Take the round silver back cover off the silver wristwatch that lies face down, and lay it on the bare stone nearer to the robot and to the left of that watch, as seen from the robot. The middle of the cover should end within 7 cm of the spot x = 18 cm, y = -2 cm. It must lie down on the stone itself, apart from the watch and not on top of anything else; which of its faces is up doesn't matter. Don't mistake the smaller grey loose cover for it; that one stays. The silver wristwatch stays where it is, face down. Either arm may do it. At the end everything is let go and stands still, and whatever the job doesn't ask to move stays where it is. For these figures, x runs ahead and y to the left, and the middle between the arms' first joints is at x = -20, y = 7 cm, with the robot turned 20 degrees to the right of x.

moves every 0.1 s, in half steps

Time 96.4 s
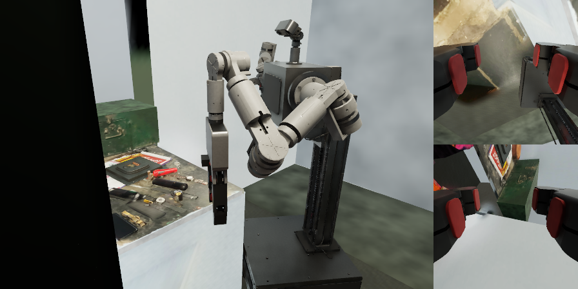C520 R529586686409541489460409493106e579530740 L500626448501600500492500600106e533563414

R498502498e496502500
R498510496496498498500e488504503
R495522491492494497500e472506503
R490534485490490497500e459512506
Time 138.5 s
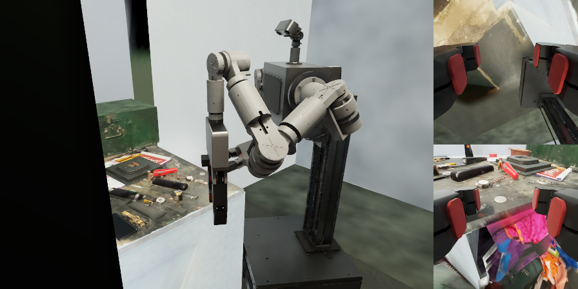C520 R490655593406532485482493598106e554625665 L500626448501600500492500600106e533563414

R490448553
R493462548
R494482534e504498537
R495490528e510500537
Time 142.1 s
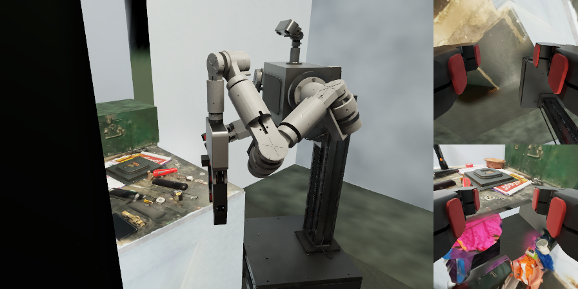C520 R483637639406531485482493598106e548608710 L500626448501600500492500600106e533563414

R499496510
R499496510
R497496508
R497498508
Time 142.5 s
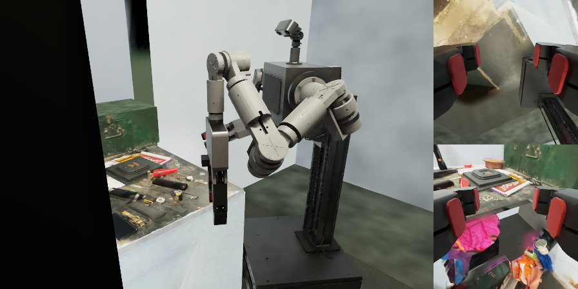C520 R483636641406531485482493598106e547606712 L500626448501600500492500600106e533563414

R499498506
R499498506
R499496506
R500498504
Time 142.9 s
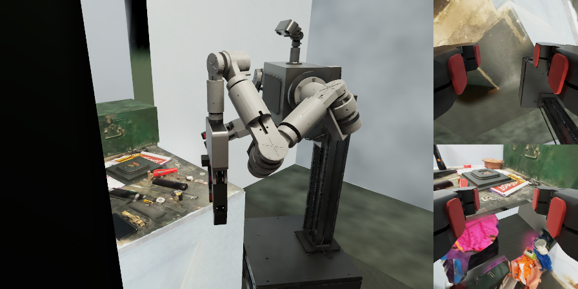C520 R483636642406531485482493598106e547605713 L500626448501600500492500600106e533563414

R500498504
R500498504
R500498504
R500498504
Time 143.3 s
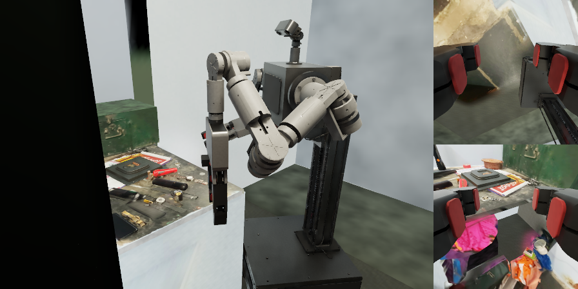C520 R483635643406531485482493598106e546604714 L500626448501600500492500600106e533563414

R500498504
R498498504
R498498504e490496499
R500498504
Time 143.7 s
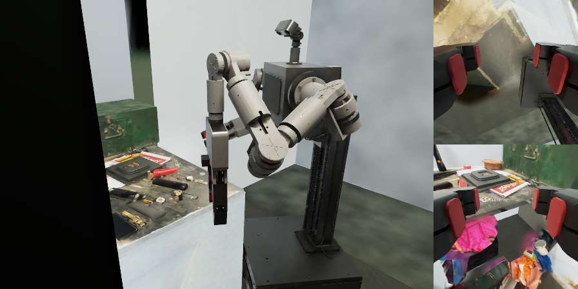C520 R483635643406531484482493598106e545604715 L500626448501600500492500600106e533563414

R499498506
hold
hold
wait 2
L500502502e500500500
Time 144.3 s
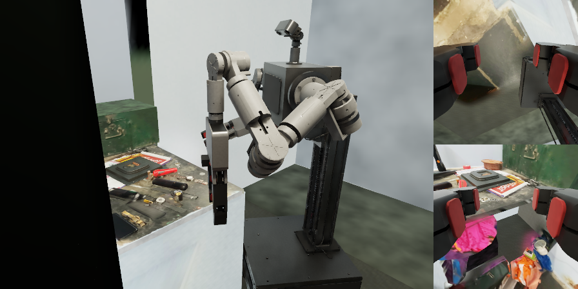C520 R482635644406531484482494598106e545603715 L500626448501600500492500600106e533563414

L501506512502506498500e500502500
L503510525506512499500e500506500
L504516537508516497500e502508500
L507522547511520495500e502510502
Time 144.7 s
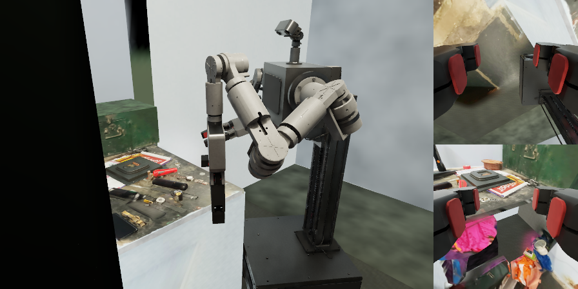C520 R482635644406531484482494598106e545603715 L500628453502600505501495600106e533563414

L508524557515526496500e502514502
L513526570519530496500e504516502
L516528580521532496500e504516502
L519530588523536496500e504518504
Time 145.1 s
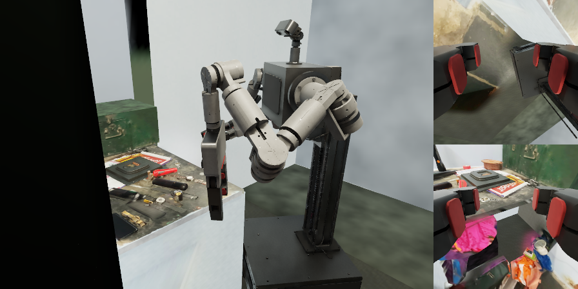C520 R482635644406531484482494598106e545603715 L502633468508598517523482596106e533567415

L520530597526538497500e504520504
L523526603528538497500e504522504
L527522609532540499500e504522504
L530520614534540502500e508524503
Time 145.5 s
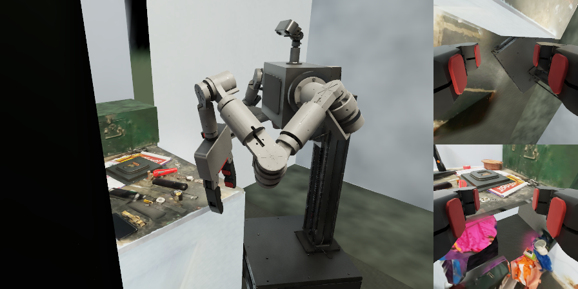C520 R482635644406531484482494598106e545603715 L507638487515593532546464581106e534570416

L530516616536538502500e508526505
L530510618538536504500e508526505
L529504620541534508500e510528503
L527498620541532510500e512528503
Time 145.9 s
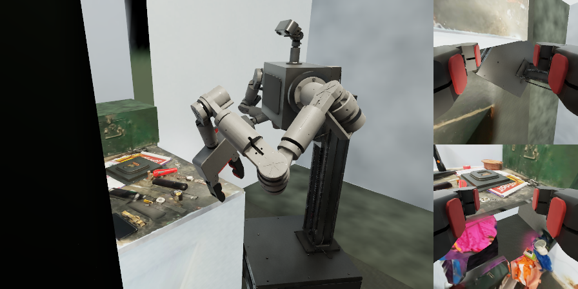C520 R482635644406531484482494598106e545603715 L513640512523582552567448553106e536576417

L522494615541528510500e509528507
L516490612543524513500e512528505
L512488610543520515500e513528505
L507486603540518518500e513528505
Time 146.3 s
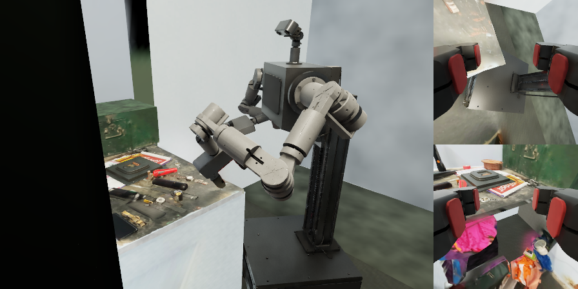C520 R482635644406531484482494598106e545603715 L516639536528566570579443522106e538581418

L500484597540514520500e513528507
L494484590538508520500e513528505
L485488581534504520500e515526506
L480490574532502521500e513524507
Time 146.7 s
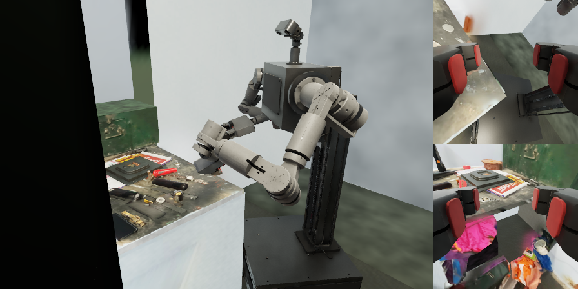C520 R482635644406531484482494598106e545603715 L515635555525548584588453501106e540587419

L475494568530498523500e513524505
L472498559526496523500e515524506
L467502549522494522500e513524507
L465506543520492522500e513522505
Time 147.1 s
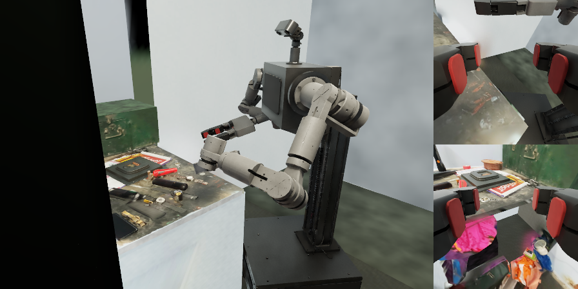C520 R482635644406531484482494598106e545603715 L508635569514533593596472495106e544592421

L466510537516490520500e513520505
L465516530512490519500e513518505
L467518523510490519500e511516507
L470520519506490517500e512516505
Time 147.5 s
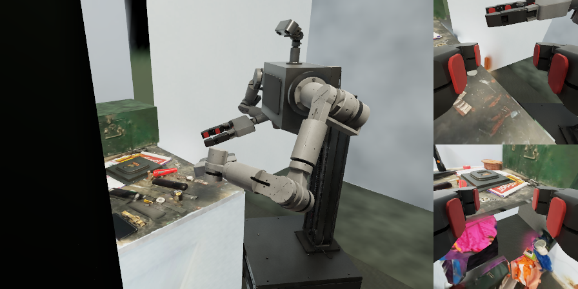C520 R482635644406531484482494598106e545603715 L500638575503526596599487500106e546596422

L472522515504492515500e510514505
L475522509503492512500e508512505
L481518508503492510500e508510503
L485514504501494508500e506508503
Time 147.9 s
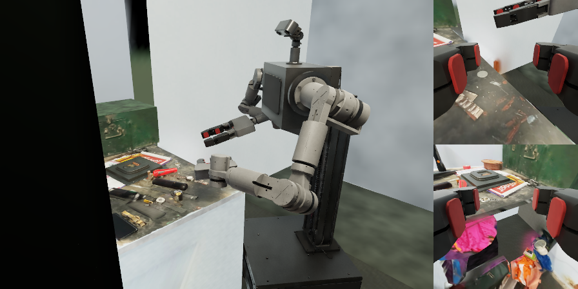C520 R482635644406531484482494598106e545603715 L496642577496524597600496506106e548598423

L490512503501496506500e504506502
L494508501e502504502
Le500502502
hold
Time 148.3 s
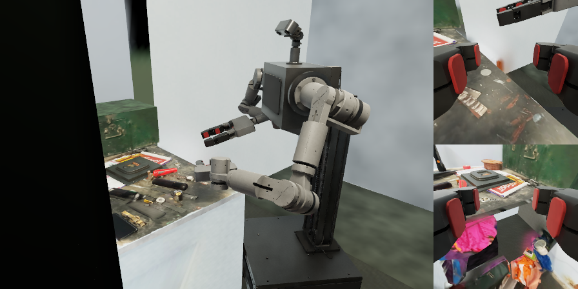C520 R482635644406531484482494598106e545603715 L494643577494523597600498507106e549599423

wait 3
L504502504e500502502
L511510513e509514509
L518520522e522530518
L525526533500498500500e535544528
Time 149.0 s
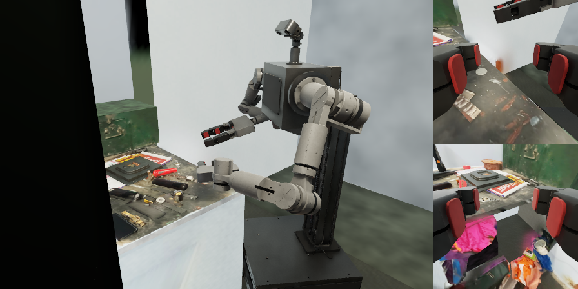C520 R482635644406531484482494598106e545603715 L497646580493523597600498507106e552603426

L524528539500494500500e549552533
L518528538502492500500e558556540
L508524535502488500500e566556545
L501522530502486500500e570552546
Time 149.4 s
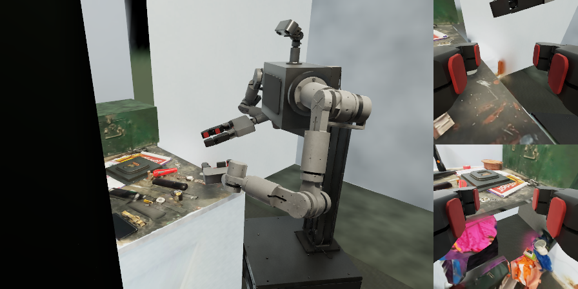C520 R482635644406531484482494598106e545603715 L500651588487522597599498514106e564614434

L494520521502484500500e570544546
L487518513500484500500e568536541
L485512506500484500500e558528536
L486510501500488500500e545518527
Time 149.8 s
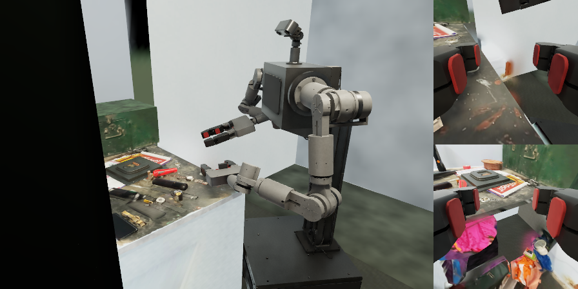C520 R482635644406531484482494598106e545603715 L498654590476522595597498525106e576621442

L492508499500492498500e526510517
L496504500e511504507
hold
hold
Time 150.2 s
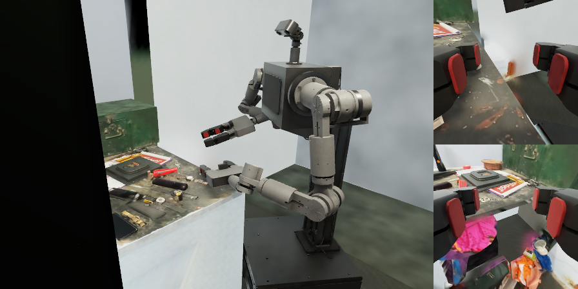C520 R482635644406531484482494598106e545603715 L496655590474522594596497528106e579622443

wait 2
L500502500
L500504500
hold
L500502500
L500504500
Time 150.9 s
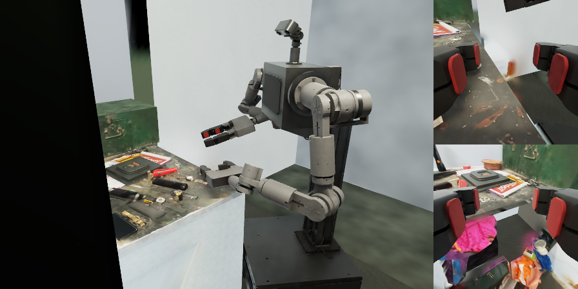C520 R482635644406531484482494598106e545603715 L496655590474522594596497528106e579622443

hold
L500504500
L500504500
hold
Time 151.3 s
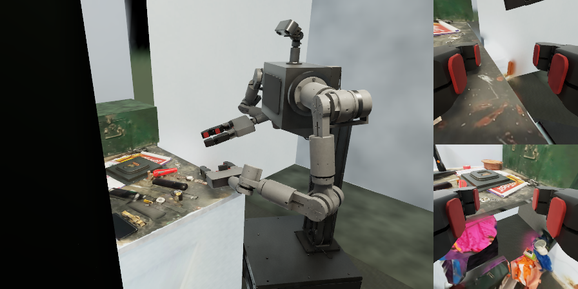C520 R482635644406531484482494598106e545603715 L496656590474522594596497528106e579623444

L500504500
L500504500
hold
L500504500
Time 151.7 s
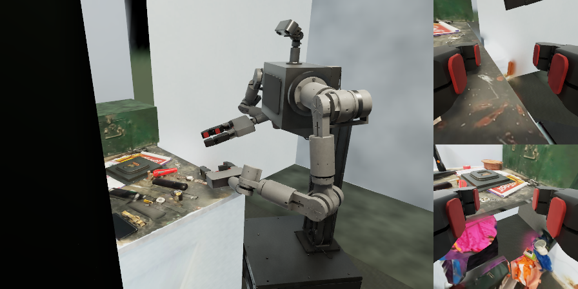C520 R482635644406531484482494598106e545603715 L496656590474522594596498528106e579623444

L500506500
L500500500
L500500500
hold
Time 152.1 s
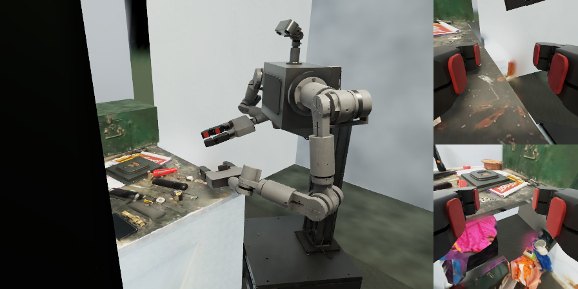C520 R482635644406531484482494598106e545603715 L496656591473521594596497528106e579623444

hold
L502502498
L502504496
L503504494
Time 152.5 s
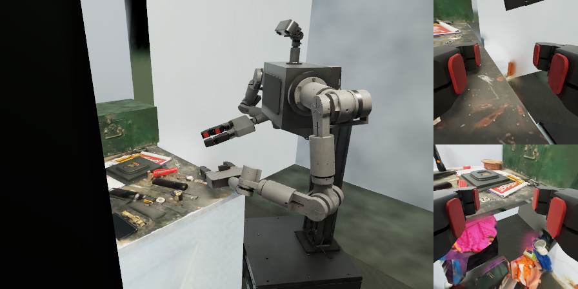C520 R482635644406531484482494598106e545603715 L496656591473521594596498528106e579623444

L505504494
L507506491
L507506489
L509504487
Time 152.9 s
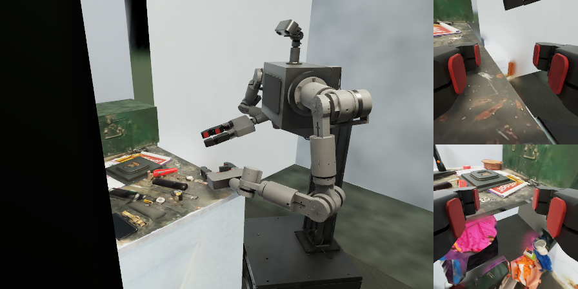C520 R482635644406531484482494598106e545603715 L497657589473521594596499528106e581622443

L512502485
L512504485
L509504487
L509502489
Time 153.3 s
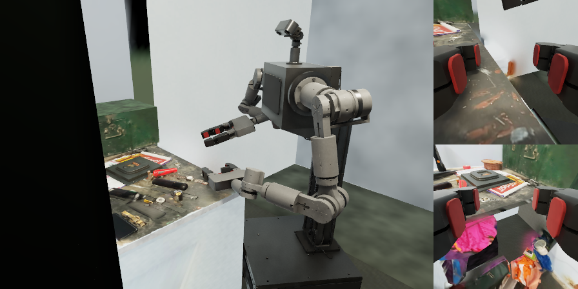C520 R482635644406531484482494598106e545603715 L499657586473521594596499528106e583622440

L509504489
L507504491
L507502491
L507502493
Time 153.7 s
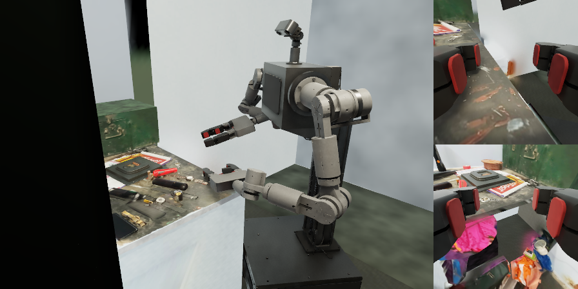C520 R482635644406531484482494598106e545603715 L500657584473521594596499528106e584622439

L507504493
L505504494
L505504494
L505502494
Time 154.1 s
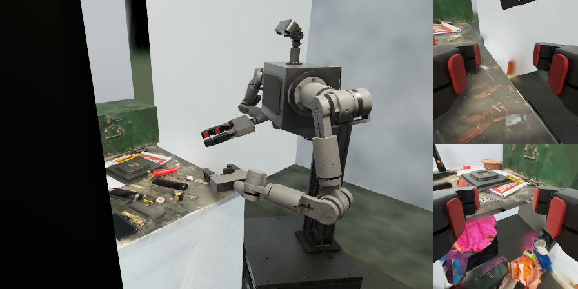C520 R482635644406531484482494598106e545603715 L501657583473521594596499528106e585622438

L505504494
L505504494
L505502494
L505502494
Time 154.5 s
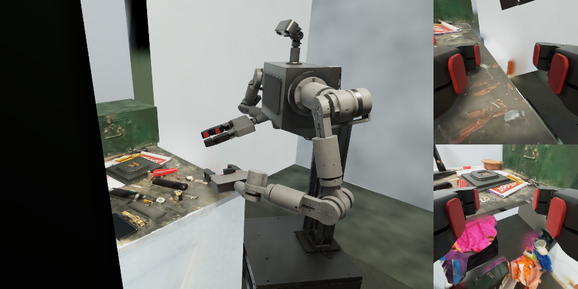C520 R482635644406531484482494598106e545603715 L502657582473521594596499528106e586621437

L505504494
L502504496
L502504496
L505502494
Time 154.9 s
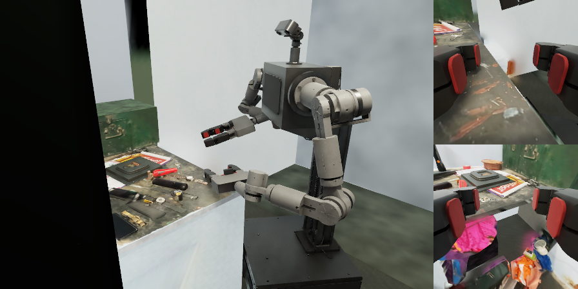C520 R482635644406531484482494598106e545603715 L502657582473521594596499528106e586621437

L505504494
L505504494
L504502496
L502504498
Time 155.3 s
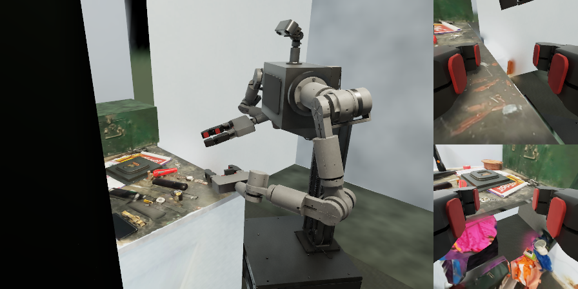C520 R482635644406531484482494598106e545603715 L503657581473521594596499528106e587621436

hold
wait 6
L504502496
L505502494
L509504487
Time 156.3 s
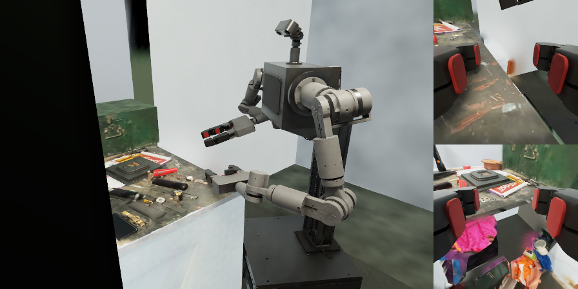C520 R482635644406531484482494598106e545603715 L503657580473521594596499528106e588621436

L512504479
L510504485
L510502485
L512502481
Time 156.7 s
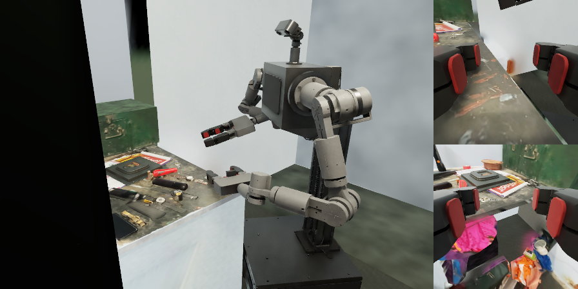C520 R482635644406531484482494598106e545603715 L505657577473521594596499528106e590620433

L512504483
L510504485
L510504485
L509504487
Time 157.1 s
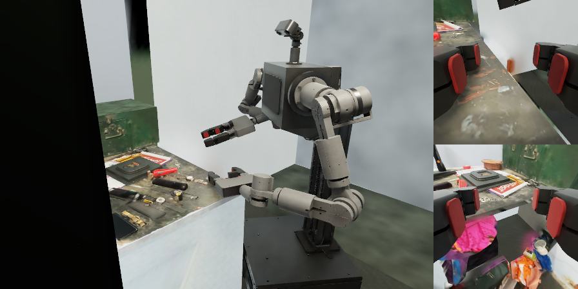C520 R482635644406531484482494598106e545603715 L507657574473520594596499528106e592619431

L507504489
L507504489
L507502489
L507504489e500492484
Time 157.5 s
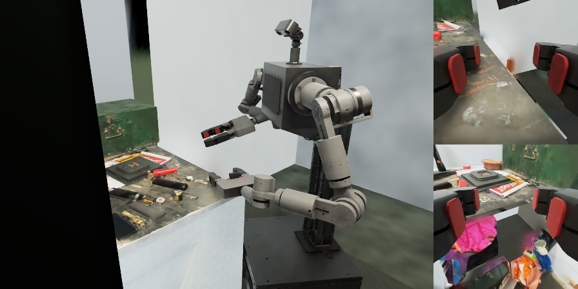C520 R482635644406531484482494598106e545603715 L508657572473520594596499527106e593618430

L507504491e499492486
L505502492
L505502492
L505504494
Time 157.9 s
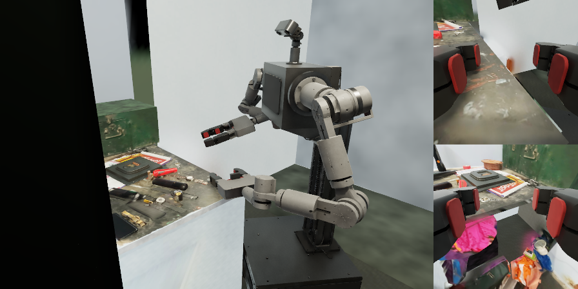C520 R482635644406531484482494598106e545603715 L509657570473521594596499527106e594617428

L505504494
L503502494
L503504494
L505504494
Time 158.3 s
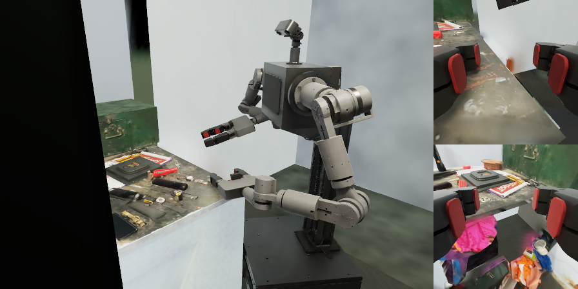C520 R482635644406531484482494598106e545603715 L510657569473520594596499527106e594617427

L505504494
L505502494
L503502494e495494487
L505504494e495494487
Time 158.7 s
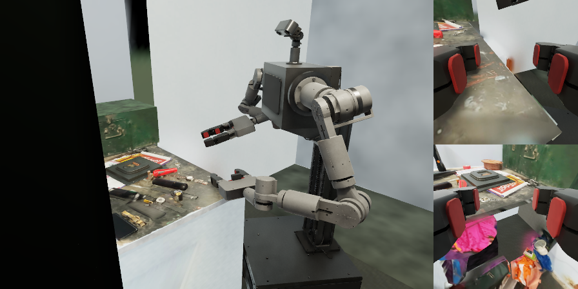C520 R482635644406531484482494598106e545603715 L510657568473520594596499528106e594616426

L503504494
L503504494
L503504494
L503502494
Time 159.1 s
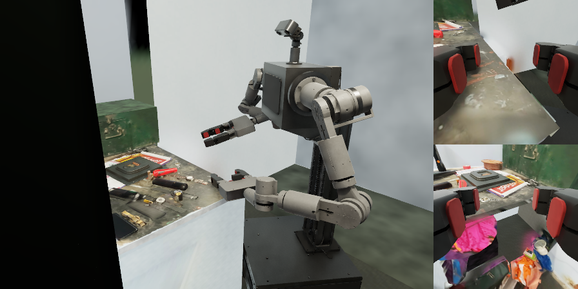C520 R482635644406531484482494598106e545603715 L511657568473520594596499527106e595616425

L502502496
L502504498
L502504500
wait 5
L500492498
L500482498
